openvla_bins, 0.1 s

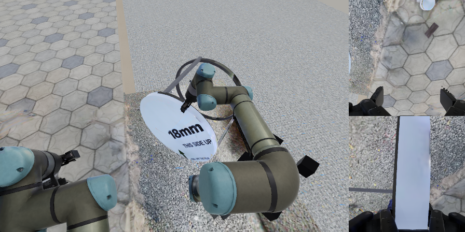R 62 -45 995, -24 47 85, -54 66 -52, 47. L -408 174 625, -27 25 93, -84 41 -36, 88. Camera 1321, 0 -63 -77

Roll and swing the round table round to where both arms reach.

126 127 129 127 129 128 18 128 128 128 128 128 128 255
